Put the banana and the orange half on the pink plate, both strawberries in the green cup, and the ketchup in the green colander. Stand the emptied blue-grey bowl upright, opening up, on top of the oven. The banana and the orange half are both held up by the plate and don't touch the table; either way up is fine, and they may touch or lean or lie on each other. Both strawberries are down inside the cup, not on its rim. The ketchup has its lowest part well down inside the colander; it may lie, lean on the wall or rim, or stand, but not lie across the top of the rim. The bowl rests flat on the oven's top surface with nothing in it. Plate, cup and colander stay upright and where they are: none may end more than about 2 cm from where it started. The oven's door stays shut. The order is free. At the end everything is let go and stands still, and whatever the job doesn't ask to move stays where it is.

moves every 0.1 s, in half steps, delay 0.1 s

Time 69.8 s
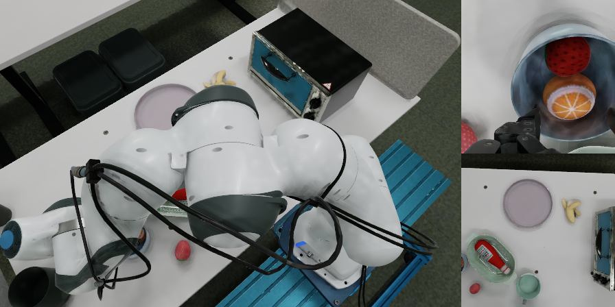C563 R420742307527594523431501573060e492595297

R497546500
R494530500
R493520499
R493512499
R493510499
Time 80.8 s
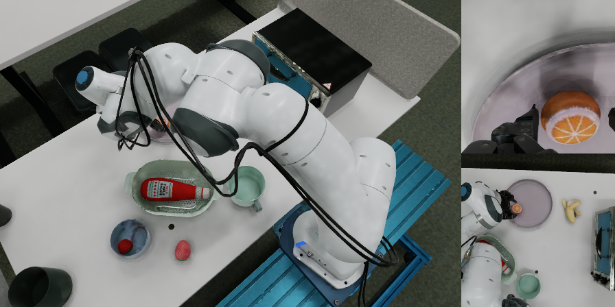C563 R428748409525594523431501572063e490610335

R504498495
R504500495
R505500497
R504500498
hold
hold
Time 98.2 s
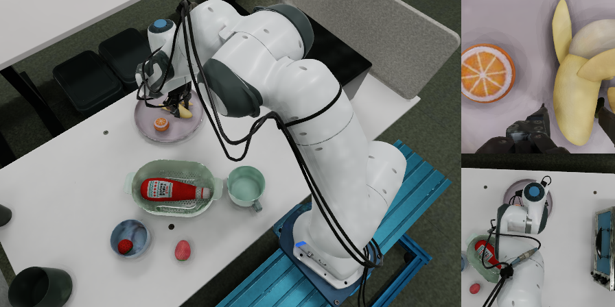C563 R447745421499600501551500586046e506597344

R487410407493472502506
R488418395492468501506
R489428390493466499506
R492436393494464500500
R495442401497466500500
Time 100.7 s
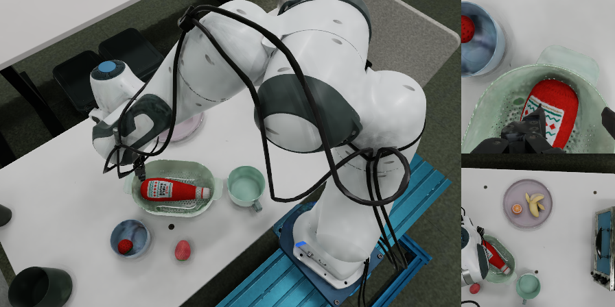C563 R424719343490599487466509593052e519574317

R473504414499472507500
R472508413498472509500
R471514414499472510500
R469520416499472510500
R468528415499472510500
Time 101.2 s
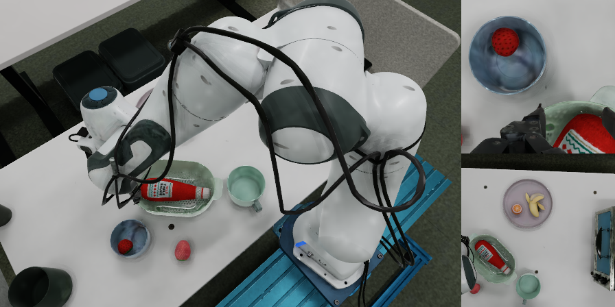C563 R420721326488598485449507585052e518574314

R465534415499472510500
R462540415498472509500
R461544419499474507500
R466536442498480506500
R468532449498482506500
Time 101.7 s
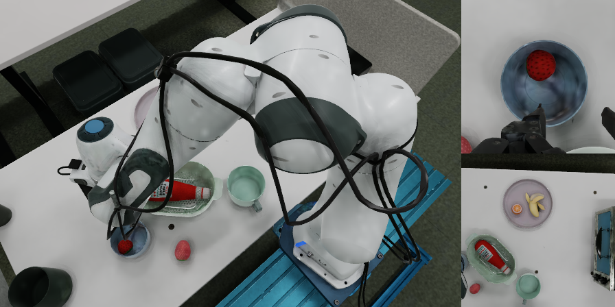C563 R417726312486598483435504576052e515575313

R467526456498484506500
R464524456498486506500
R464520459499488504500
R464518462499488504500
R466516469499490504500
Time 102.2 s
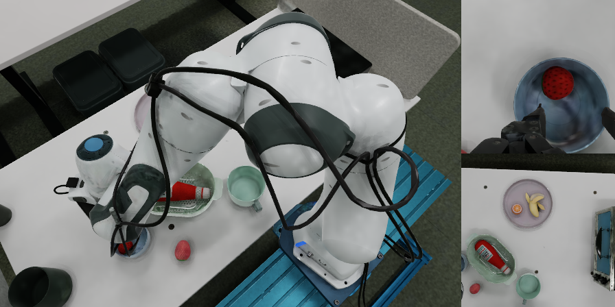C563 R415730304485597481429502570052e512577312

R465516473499490504500
R467514477499492504500
R467514477497492503500
R467514477497492503500
R467514480499494502500
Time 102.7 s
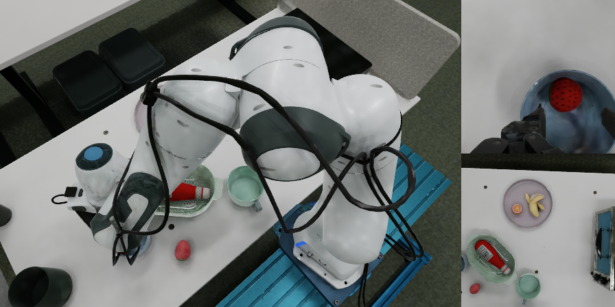C563 R414731300484597481425501566052e510578312

R466512484
R468510488
R470508492
R470506495
R471506497
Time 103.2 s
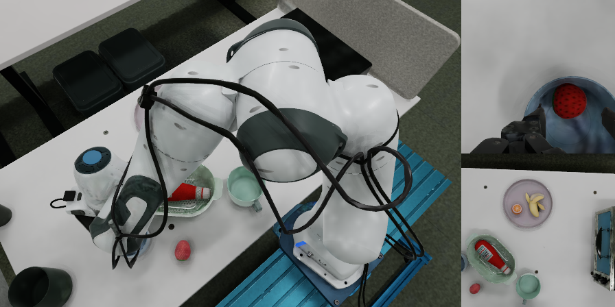C563 R414732298484597480425501566052e509579311

R471506497
R477508496
R484508497
R491506498
hold
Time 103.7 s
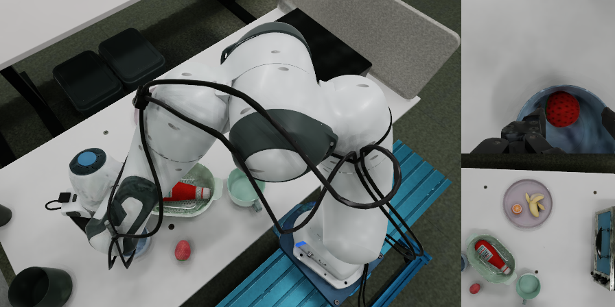C563 R410733298484597480423501564052e507580312

R502496501
R506494502
R506494502
R507494501
R507494501
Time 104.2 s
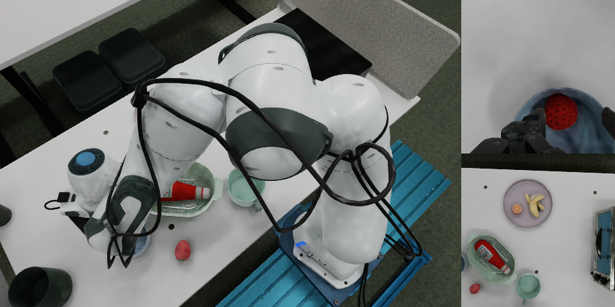C563 R409733298484597480424501565052e506581313

R507496501
R507496501
R507496501
R511514499
R514532499
R515556497
R511576499
R503580500
R497576500
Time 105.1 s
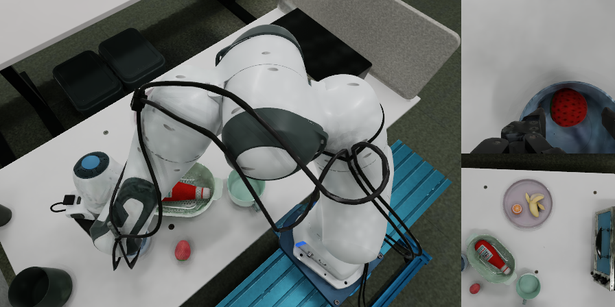C563 R412740298485597480424502565052e504583314

R494566500
R490556502
R486538504
R483526504
R482518506
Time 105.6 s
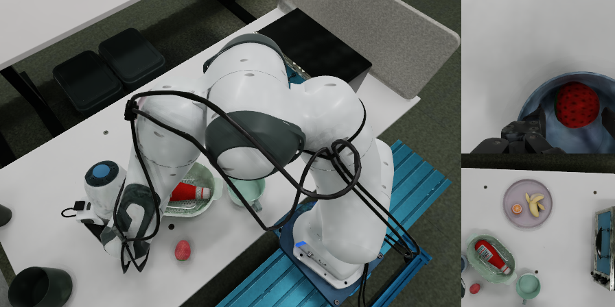C563 R414747297486597479424503565052e500587315

R482516506
R485516505
R486516504
R490514502500498503460
R494510500500498503460
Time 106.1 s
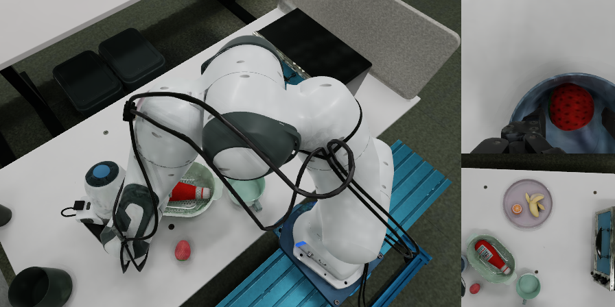C563 R412748298484597480425501566051e499588316

R497504500502498501460
R500500500502498501461
R501496498500498500460
R501496498500498500460
R503496500
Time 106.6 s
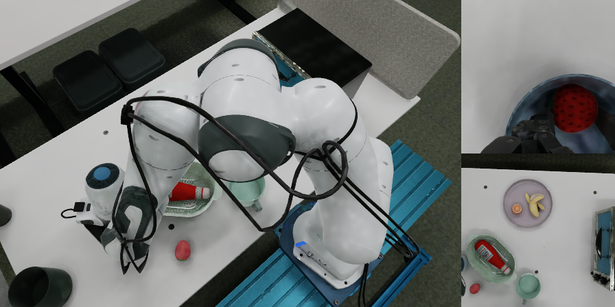C563 R411749298484597480424501565039e498589316

R503496500
R503496500
R503496500
R506482505
R511466509
R514442512
R518418513
R523408510
